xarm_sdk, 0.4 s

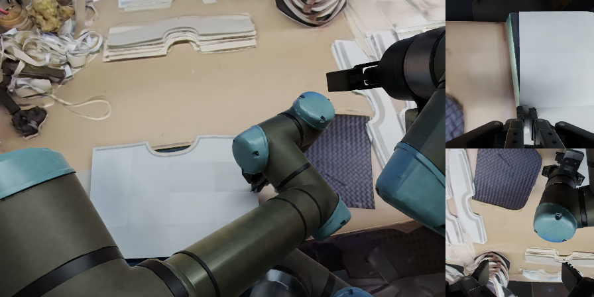R 370 -290 428, 49 0 -87, -2 100 -1, 88. L 316 -147 45, -16 30 -94, 16 95 27, 10. Camera 114 -23 899, 35 -6 -94, -18 -98 0
right.set_servo_cartesian([370.2, -290.5, 427.9, -179.5, 29.4, -178.3])
right.set_gripper_position(850)
left.set_servo_cartesian([315.6, -146.8, 44.7, 163.9, -11.6, 174.0])
left.set_gripper_position(93)

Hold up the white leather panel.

left.set_servo_cartesian([315.7, -145.6, 44.7, 163.9, -11.6, 174.0])
left.set_gripper_position(1)
